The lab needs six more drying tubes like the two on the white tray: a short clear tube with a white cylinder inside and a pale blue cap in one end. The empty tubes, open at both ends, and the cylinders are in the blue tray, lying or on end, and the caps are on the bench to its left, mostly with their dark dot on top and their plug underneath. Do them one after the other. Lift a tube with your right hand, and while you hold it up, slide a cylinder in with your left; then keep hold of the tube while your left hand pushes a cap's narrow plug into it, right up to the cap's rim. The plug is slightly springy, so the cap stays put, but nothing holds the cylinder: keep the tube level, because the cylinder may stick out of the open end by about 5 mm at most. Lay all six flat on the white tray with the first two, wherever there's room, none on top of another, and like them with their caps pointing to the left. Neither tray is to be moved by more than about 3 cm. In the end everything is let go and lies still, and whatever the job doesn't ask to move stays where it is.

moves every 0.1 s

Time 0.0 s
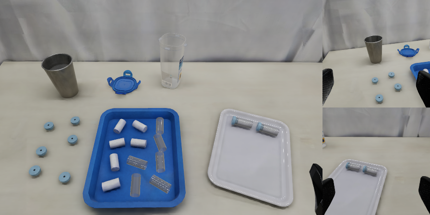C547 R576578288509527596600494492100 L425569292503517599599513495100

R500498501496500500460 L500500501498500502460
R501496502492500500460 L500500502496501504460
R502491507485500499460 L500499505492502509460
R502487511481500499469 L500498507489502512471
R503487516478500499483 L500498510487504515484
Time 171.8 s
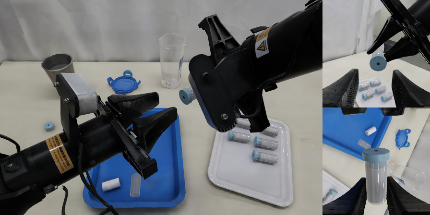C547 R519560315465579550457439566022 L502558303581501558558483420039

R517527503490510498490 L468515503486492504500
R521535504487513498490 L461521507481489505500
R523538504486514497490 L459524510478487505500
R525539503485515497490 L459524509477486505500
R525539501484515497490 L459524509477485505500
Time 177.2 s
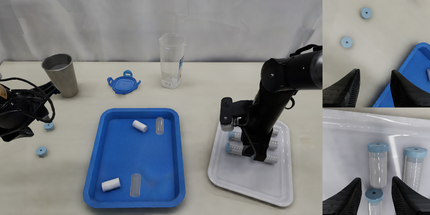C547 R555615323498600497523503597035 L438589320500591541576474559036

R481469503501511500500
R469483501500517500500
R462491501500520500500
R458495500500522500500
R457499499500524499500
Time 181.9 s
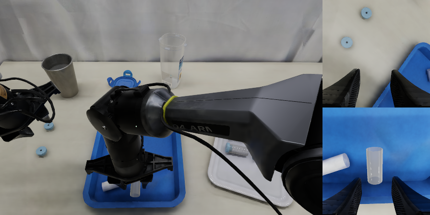C547 R487614298503600497600497501035 L438589320500591541576474559036

R499519499
R499517499
R500514500
R500511500
R500510500
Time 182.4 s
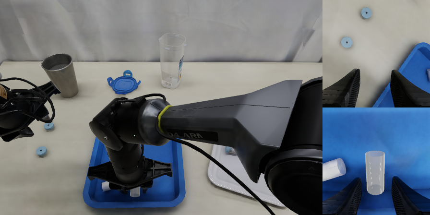C547 R487620298504600497600496502035 L438589320500591541576474559036

R500511500
R500512500
R501510500
R501507500
R501505500
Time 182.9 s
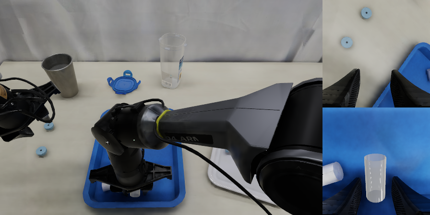C547 R487622298504600497600497502035 L438589320500591541576474559036

R500503500
R501503500
R501503500
R501503500
R501502500
hold
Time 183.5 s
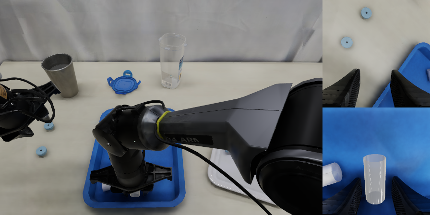C547 R487623298503600497600497501035 L438589320500591541576474559036

hold
hold
hold
R500500500500500501464
R500500500500500501464
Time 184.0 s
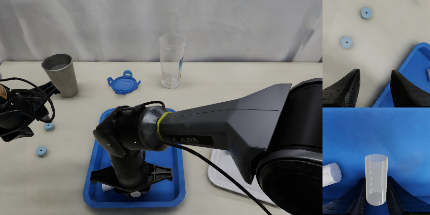C547 R487624298503600497600497501022 L438589320500591541576474559036

R499499500500500501478
R499499500500500500478
R499499500500500500478
R499492500
R499484501
R500474503501496502490
R501465506502492503490
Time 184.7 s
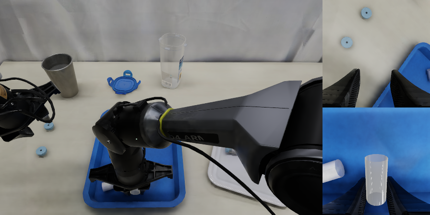C547 R487620298502600498600498503022 L438589320500591541576474559036

R503465509503485504490
R506468512504480504490
R508472513505478504490
R510474512506477504490
R511476511506476503490
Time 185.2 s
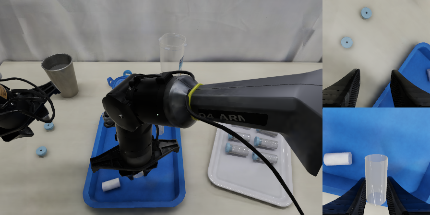C547 R490608302495600503595504530022 L438589320500591541576474559036

R510476512507476503490
R509476513508476504490
R510476513509476504490
R510476512510476503490
R510476512510477502490
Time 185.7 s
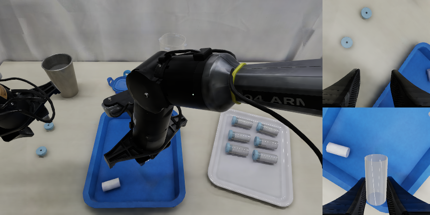C547 R494598306487599510580504560022 L438589320500591541576474559036

R510476512510477502490
R511476512511477501490
R512476511512477501490
R512476510512477500490
R512476510512477500490 L504500503499499500494
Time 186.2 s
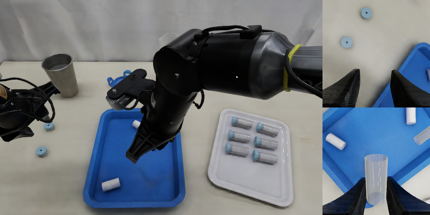C547 R499589310481596518557496582022 L438589320500591541576474559035

R512476510512478499490 L508500507498499500494
R513477509513478499490 L517501515497497500500
R513477508513478499490 L524503521495496501500
R513478508513479498490 L530505524495495502500
R512478508513480498490 L532507524495495502500
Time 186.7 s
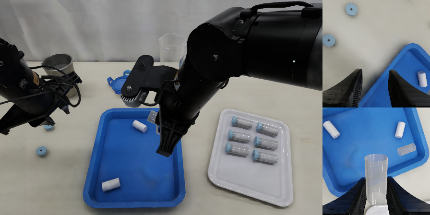C547 R504581313475593527529481594022 L447590328498593536574477563031

R508484506510486499490 L522506515496496502500
R509484505510486498490 L523507514497496503500
R510483505511484497490 L527509515497495503500
R508485504510487498490 L522507512498496503500
R509484505511486497490 L524509511498495503500
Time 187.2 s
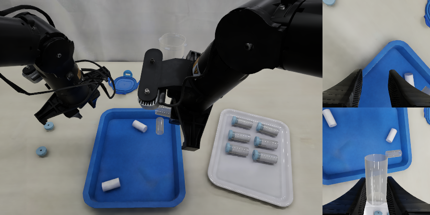C547 R508575314472590533509468594022 L458593335494595532571481568031

R511483505511485497490 L527511512498495504500
R509486504510488497490 L522509509498495503500
R509485504511487497490 L524511507499495504500
R510483503512486496490 L528513508499494504500
R509485504510488497490 L523510506500495504500
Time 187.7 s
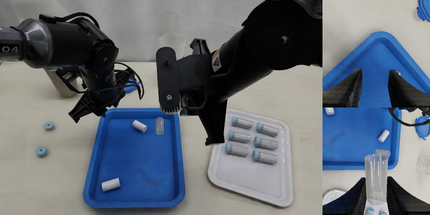C547 R512570315469587539489456589022 L470599340489595530567485572031

R510484503511488496490 L524512505501495504500
R511484503512487495490 L527514505501494505500
R509487502510489496490 L522511504501495504500
R509486503510489496490 L522512501501495504500
R509487503510489496490 L521512500502495504500
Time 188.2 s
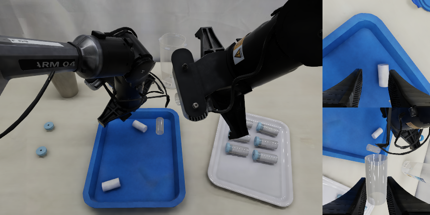C547 R517565316468583545472446580022 L481605342483594530563487576031

R509487502510489496490 L521512500502495504500
R506490502507492497490 L514508499501497503500
R504491501506494498490 L510506499501497503500
R503492501505496499490 L508504499502497503500
R503492501505496499490 L509504499502497502500
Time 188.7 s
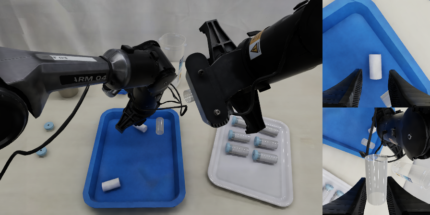C547 R519562316467581549461441571022 L488609342479593531561488578031

R503492501504496499490 L508504498502497502500
R503493501504496499490 L507503499501498502500
R502493501504497499490 L505503499501498502500
R502494500504497499490 L505503499501498502500
R502494501504497500490 L505502498502498502500
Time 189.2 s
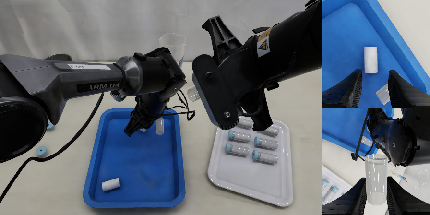C547 R521561316466580550456439566022 L491612342478592531559487580031

R501495501503498500490 L503501498501498502500
R500495501 L501499498
R500496501 L499498499
R500496501 L498498499
R499496501 L498498499
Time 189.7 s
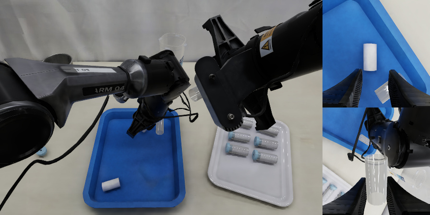C547 R521561316466579551454439565022 L492612342477592531559487580031

R500496501 L499498499
R500496501
R499497501
R499498501
R499498501
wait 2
L499506501499499502500
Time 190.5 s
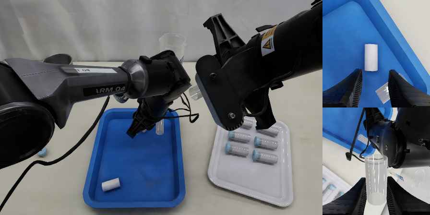C547 R521560316466579552455438564022 L492612342476592531558488580031

L497512501497498505500
L496517501497498505500
L495518501498499504500
L496515501
L497512502499499501500
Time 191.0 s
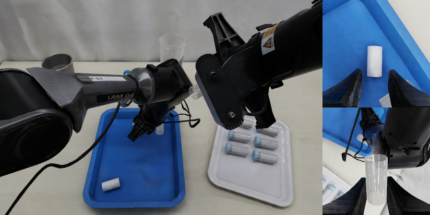C547 R521560316466578552455438564022 L491617342470591529557493582031

L498510502
L498510503
L498510503
L499511503
L499510503
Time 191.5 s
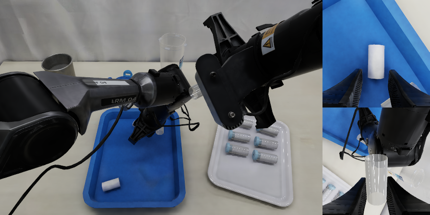C547 R521560316466578552455438564022 L491620342470591528557494582031

L498508503
L498506502
L497505502
L497504502
L497504501
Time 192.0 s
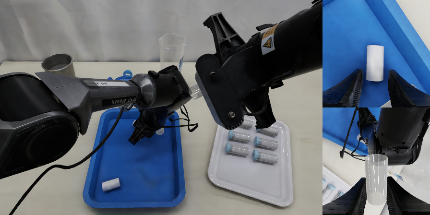C547 R521560316466578552455438564022 L490622342470591528557493582031

L498502501
hold
hold
hold
hold
L501500500500500500480
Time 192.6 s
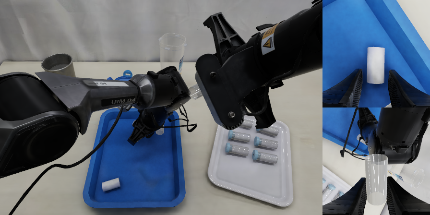C547 R521560316466578552455438564022 L490622343470591528557493582026

L500500500500500500480
L500500500500500500491
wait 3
L502492499
L503485498501501499500
L502479493498505498500
L500473489495507497500
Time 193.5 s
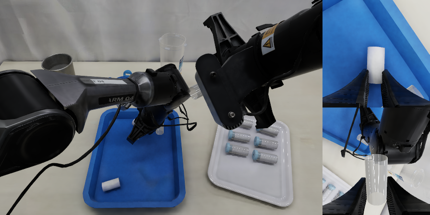C547 R521560316466578552455438564022 L490619342472592528559494581014

L498478483490512497500
L497486479486515498500
L495492477484517498500
L495493476484518497500
L496492475484518496500
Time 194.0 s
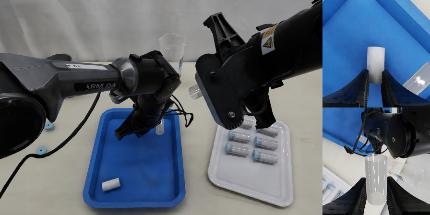C547 R521560316466578552455438564022 L488616334479596516575506566014

L497491475485519494500
L498490475485519493500
L500489476486519492500
L502488477487520490500
L502487476488520489500
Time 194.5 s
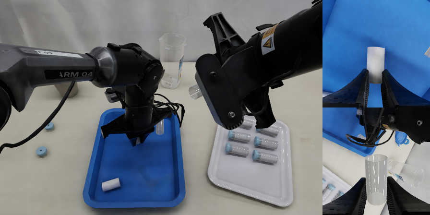C547 R521560316466578552455438564022 L487613325490599500590509542014

L503486476489520488500
L504486477490520488500
L506485478491520486500
L506484478492520485500
L506483479493519485500
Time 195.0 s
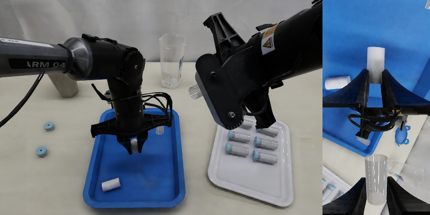C547 R521560316466578552455438564022 L487610317502599488598500517014

L507482479495519484500
L508482480496519483500
L508481480497519482500
L510480482498518482500
L510479483499518481500
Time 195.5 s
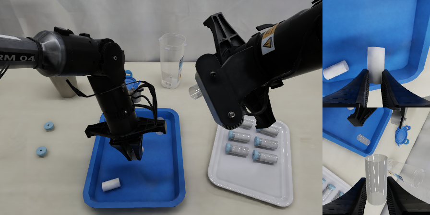C547 R521560316466578552455438564022 L488604309520596478597477490014

R499506500 L510478484500517480500
R498512500 L510478484501517480500
R497527500499499499490 L510477485503517480500
R496540500498499498490 L511477485504516480500
R497534500498499498490 L509482489503511485500
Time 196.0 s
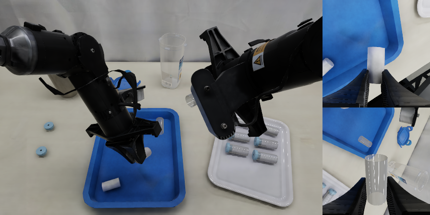C547 R520566317465578552456438564022 L491597303537589474584456468014

R496536499498499498490 L509482491504510485500
R495539499498499499490 L508481491505511484500
R496535499 L507482492505509486500
R497538499498498498490 L508480493506510484500
R496539499498498498490 L509478492507510483500
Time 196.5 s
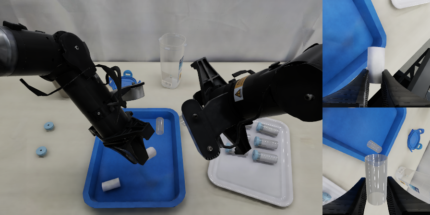C547 R518579317465579550455439565022 L492592301548583473570445455014

R497532498498498498490 L508481494506508486500
R499520497 L508480494507508485500
R500510497 L508478493509509483500
R500506497 L513478498509509483500
R501506497 L518480503508507486500
